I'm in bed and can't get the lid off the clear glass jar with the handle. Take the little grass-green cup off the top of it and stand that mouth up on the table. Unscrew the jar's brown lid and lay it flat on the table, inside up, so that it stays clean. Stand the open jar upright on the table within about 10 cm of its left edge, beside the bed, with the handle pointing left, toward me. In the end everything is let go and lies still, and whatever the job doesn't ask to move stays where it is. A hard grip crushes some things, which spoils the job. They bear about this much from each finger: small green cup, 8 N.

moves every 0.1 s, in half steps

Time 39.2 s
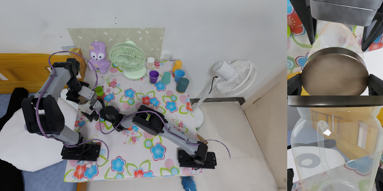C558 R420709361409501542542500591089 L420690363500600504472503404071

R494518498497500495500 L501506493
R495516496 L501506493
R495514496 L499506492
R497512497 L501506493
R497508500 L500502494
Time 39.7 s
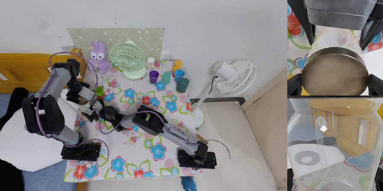C558 R420711361409503542542500591089 L420691363500600503471503404071

hold
hold
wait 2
L501500498
hold
R500500497500498500460
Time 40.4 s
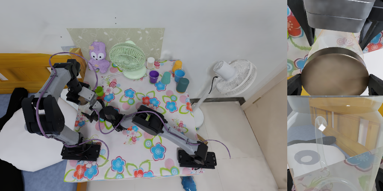C558 R420711361409503542542500591089 L420691363501600502470503405071

R500498497500500500460
R498498496500498500460
R498500496500498500460
R500500497500498500460
L500500500500462500490
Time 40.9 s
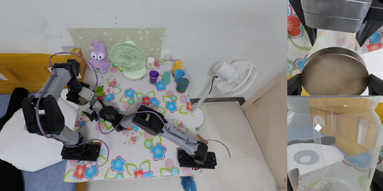C558 R420711362410503543543500590077 L420691362500600502471503404071

L500500500500424500490
L500498500500392500490
L499498502500372500490
L499498502500362500490
L500496503500360500490
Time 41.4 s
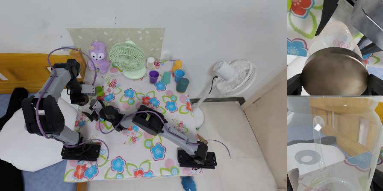C558 R420711361409503541541500591077 L421691362499600502531502405071

L500494503500362500490
L500490503500362500490
L500486503500362500490
L500482503500362500490
L500478503500362500490
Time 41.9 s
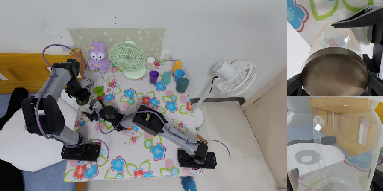C558 R420711361409503541541500591077 L421690363497600500586503449071

L500476503500362500490
L500476503500362500490
L499474502500362500490
L499480502500398500490
L499486502500436500490
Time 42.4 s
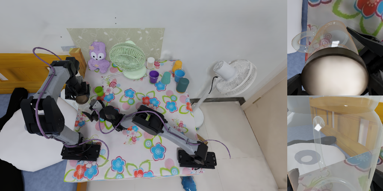C558 R420711361409503541541500591076 L422687363499600498596502528071

L496490502500466503490
L496490502500482503490
L495490503500490503490
L495490503500492503490
L495492503
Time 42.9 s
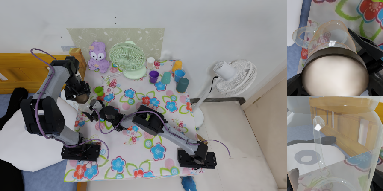C558 R420711361409503541542500591076 L422686364499600498592502538071

L496496502
hold
hold
hold
hold
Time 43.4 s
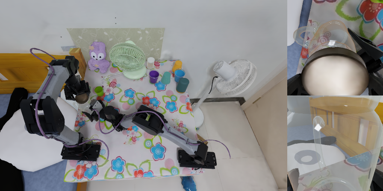C558 R420711361409503541542500591076 L422685364499600498592502539071

R498500499500500500514
R500500500500500500513
R500500500500500500512
hold
R500496503
hold
R524490491
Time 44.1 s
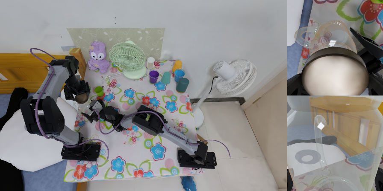C558 R420712361409504541541500591088 L422685364499600498592502539071

R548484481
R577464469 L502476501
R587414467505498512500 L502448501502502501490
R593378472508492515500 L533438502524506505490
R593352478509488521500 L564446497544510507490
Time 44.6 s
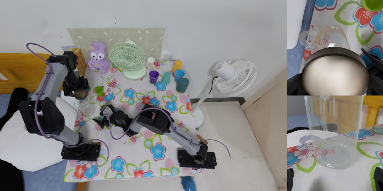C558 R438714352409514540540501592088 L424678365497600504593501537071

R594340484510482522500 L594468492562514499490
R597340492509478521500 L601478503577510485490
R602356496508474518500 L596488520577508466490
R606372494507470514500 L599488536575508451490
R610392498506466511500 L605482544568514434490
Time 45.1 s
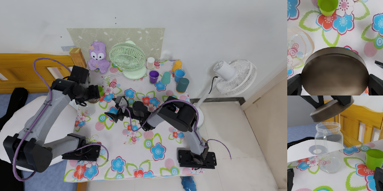C558 R460690353405506531531502595088 L441677360510590542595479523071

R615408502505462507500 L614476543561520424490
R617430512503458503500 L616468540549528413490
R620446514502456501500 L620460536540534408490
R620462517500452500500 L618454529530540404490
R623470514498450499500 L616450522523544403490
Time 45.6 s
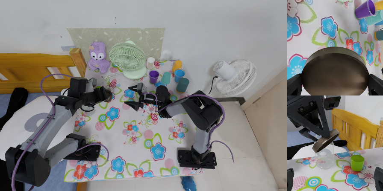C558 R486677363401501515515501599088 L458679364554566553575435505071

R607474505500452497500 L612446515515548404490
R591470499498454499500 L607444508506552405490
R550468488502464501500 L599442502498554408490
R521472479502472501500 L593436494495558411490
R504482477502482501500 L590432488492558418490
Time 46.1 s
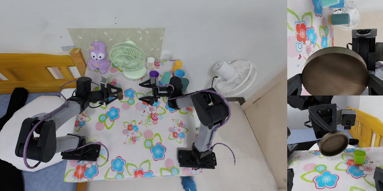C558 R501675366400502498498502600088 L474679368589532531532405504071

R502482486502488501500 L588432481489560424490
R501482493502492501500 L586432477497550442490
R501482496 L583438474506538457490
R501484498 L558444473512526471490
R503486500 L527442481520514480490
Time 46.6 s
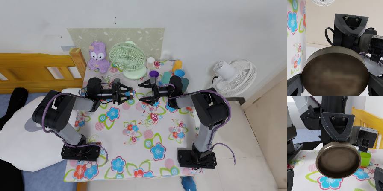C558 R501674364400501494494502600088 L489677367599509510508401512071

R502492501 L505448488520508486490
L501462490516506490490
L502472489514506493490
L502474489514506493490
L501478490512506495490
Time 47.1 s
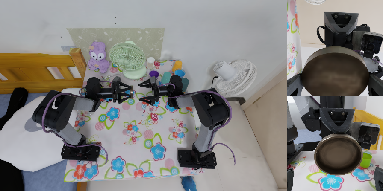C558 R501673364400501493493502600088 L489673367599505509505400508071

L499482492511504496490
L500490494507502498490
L500494497
L501496498
L500496500
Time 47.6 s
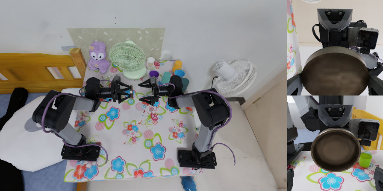C558 R501673364400501493493502600088 L489671366600503507503400504071

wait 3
L500504500
L499504502
L499504502
L500504500
L500504500
hold
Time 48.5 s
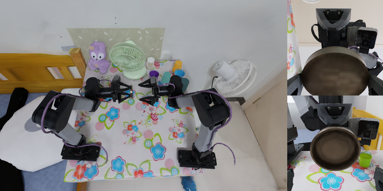C558 R501673364400501493493502600088 L489671366600503507503400503071

hold
hold
hold
L511502499
L523504501
L531506504
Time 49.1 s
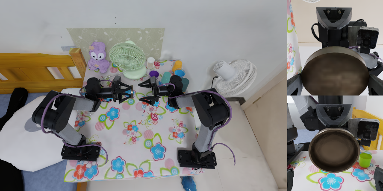C558 R501673364400501493493502600088 L491671365600503506503400503071

L537506506
L536508513
L531510516
L527510515
L517508514
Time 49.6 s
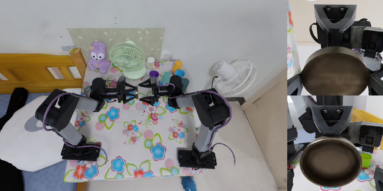C558 R501673364400501493493502600088 L497672365600504506503400504071

L516508512
L519506511
L522508511
L522506511
L516506512
